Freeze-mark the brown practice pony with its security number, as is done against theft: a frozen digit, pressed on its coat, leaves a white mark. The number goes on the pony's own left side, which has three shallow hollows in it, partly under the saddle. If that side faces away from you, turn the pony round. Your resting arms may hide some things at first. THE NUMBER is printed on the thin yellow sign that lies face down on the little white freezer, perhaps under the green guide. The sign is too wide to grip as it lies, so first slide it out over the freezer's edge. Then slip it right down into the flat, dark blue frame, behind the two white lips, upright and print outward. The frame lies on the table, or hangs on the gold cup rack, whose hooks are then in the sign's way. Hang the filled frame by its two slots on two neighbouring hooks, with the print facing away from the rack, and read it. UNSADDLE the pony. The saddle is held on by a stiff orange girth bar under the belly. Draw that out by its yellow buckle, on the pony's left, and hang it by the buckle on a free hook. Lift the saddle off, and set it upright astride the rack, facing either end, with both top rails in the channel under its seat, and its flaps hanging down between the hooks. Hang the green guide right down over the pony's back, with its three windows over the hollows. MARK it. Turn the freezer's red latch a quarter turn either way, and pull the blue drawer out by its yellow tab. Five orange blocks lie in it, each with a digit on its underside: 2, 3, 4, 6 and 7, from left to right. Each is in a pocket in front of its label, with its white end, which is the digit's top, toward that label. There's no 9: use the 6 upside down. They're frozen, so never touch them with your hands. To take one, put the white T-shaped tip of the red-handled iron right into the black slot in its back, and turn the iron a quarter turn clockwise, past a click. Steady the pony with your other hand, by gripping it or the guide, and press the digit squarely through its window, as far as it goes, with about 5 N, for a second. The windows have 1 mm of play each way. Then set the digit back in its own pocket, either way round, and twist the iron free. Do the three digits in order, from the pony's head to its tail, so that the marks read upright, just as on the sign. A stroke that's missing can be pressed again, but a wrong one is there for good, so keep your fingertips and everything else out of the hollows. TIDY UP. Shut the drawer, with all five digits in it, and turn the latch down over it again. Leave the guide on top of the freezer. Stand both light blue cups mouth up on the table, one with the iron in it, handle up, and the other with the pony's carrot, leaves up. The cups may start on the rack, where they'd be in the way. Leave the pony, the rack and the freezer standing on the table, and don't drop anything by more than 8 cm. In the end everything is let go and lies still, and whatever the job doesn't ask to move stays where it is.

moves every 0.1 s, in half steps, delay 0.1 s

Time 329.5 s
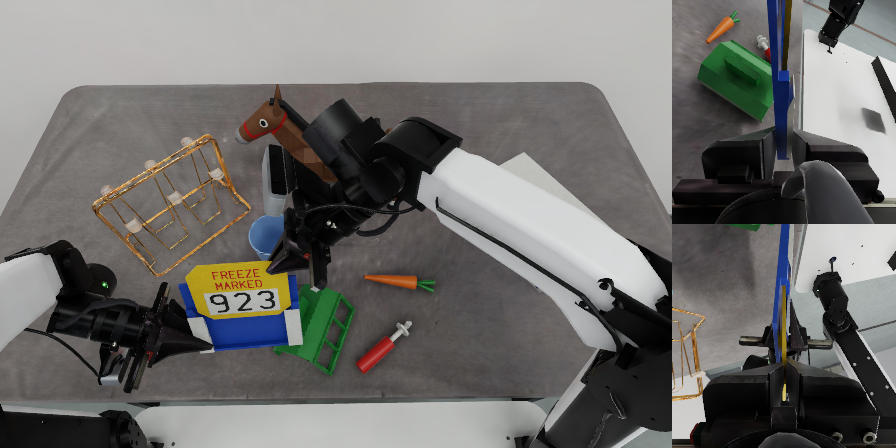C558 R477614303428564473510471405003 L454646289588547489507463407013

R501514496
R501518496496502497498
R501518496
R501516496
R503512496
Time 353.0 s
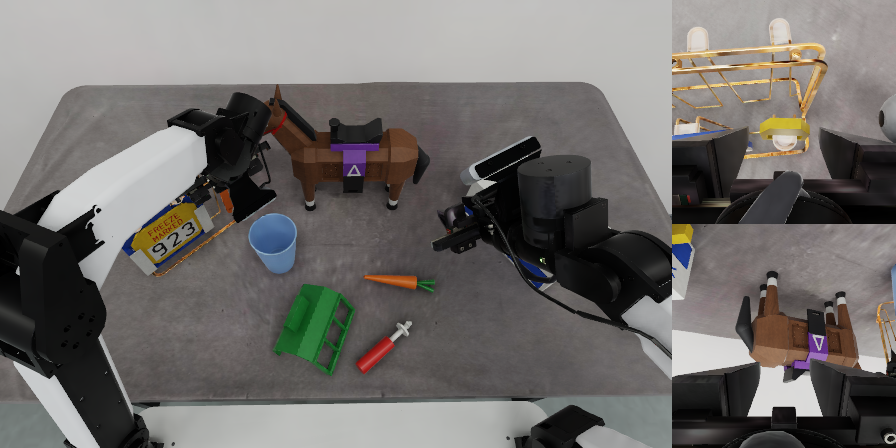C558 R543618331468563571409501458042 L447641361465582546579499561063

L525450474502502502500
L562440471511520506500
L588448474518536512500
L616454489526550513491
L626456503532554512491
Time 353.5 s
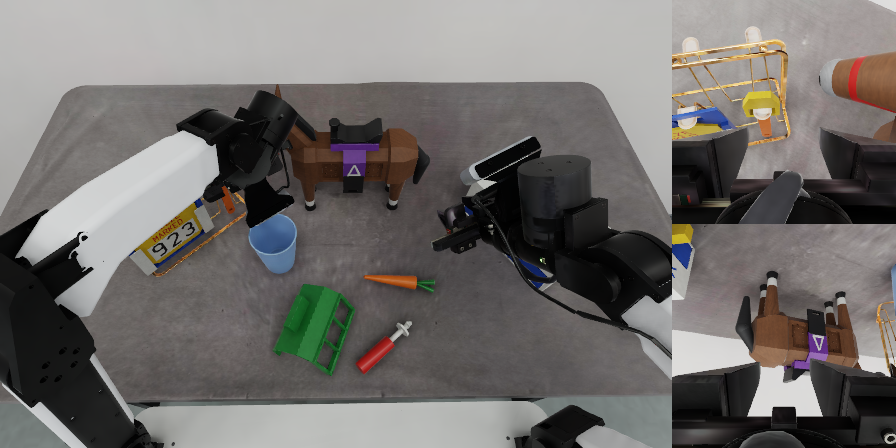C558 R543618331468563571409501458042 L463630356472574561589497545059

L629454516535552511490
L630452522537550509494
L622454533537542509493
L613462539537536509495
L586472542533526510495
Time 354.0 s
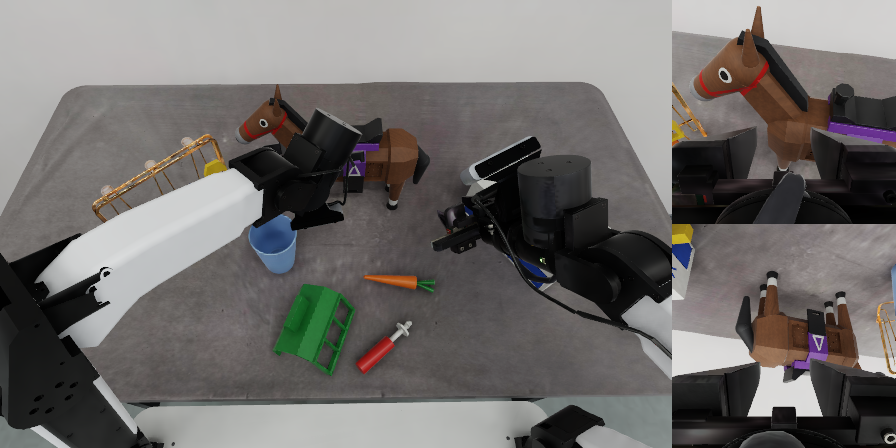C558 R543618331468563571409501458042 L492621361495553585600496508046

L566474541529518509500
L536484527517510505500
L516492511507504503500
L506496503
hold
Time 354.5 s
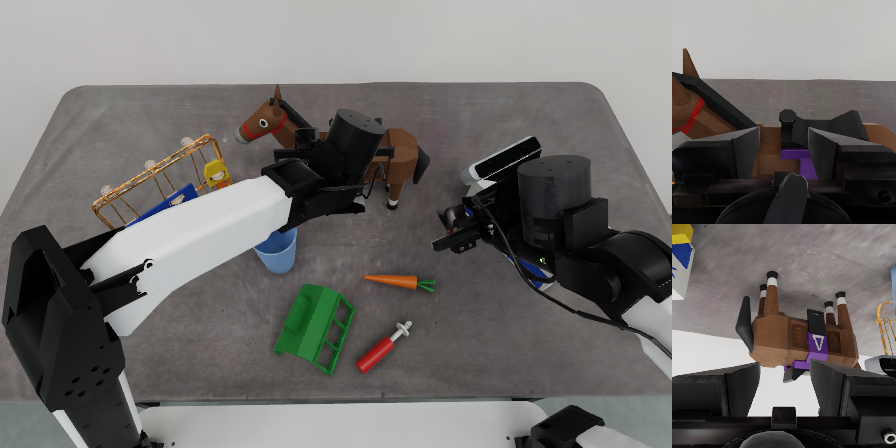C558 R543618331468563571409501458042 L500618366501543590600499500043

hold
L502504500
hold
hold
hold
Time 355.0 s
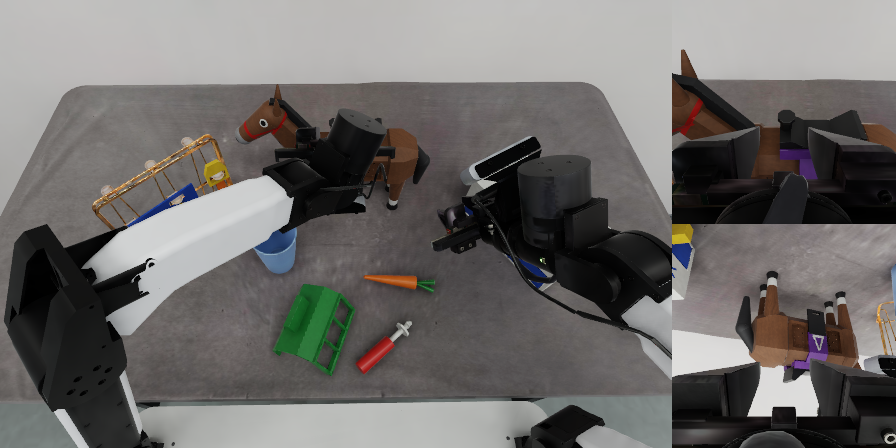C558 R543618331468563571409501458042 L500618366500543590600500500043

L501506514
L501510525
L501512529
L502508521
L503504515
L501504514
